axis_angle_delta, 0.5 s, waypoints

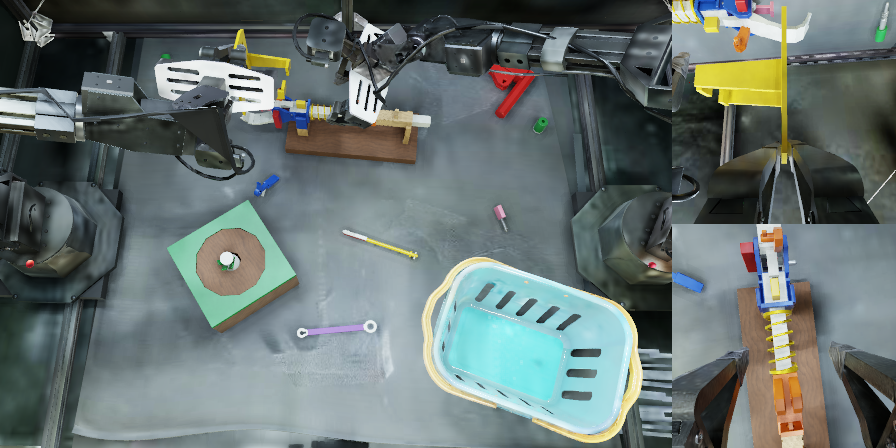R 217 17 108, 10 56 -82, 99 -16 1, 61. L 217 153 231, 83 -7 -55, 10 99 2, 4. Camera -248 -5 862, 32 2 -95, 2 -100 -2

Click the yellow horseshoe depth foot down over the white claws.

right position: 0.0 0.0 0.0; gripper: 6.2
left position: 0.9 0.0 -0.4; rotation: -0.39 -0.91 0.16 1.8; gripper: 0.0
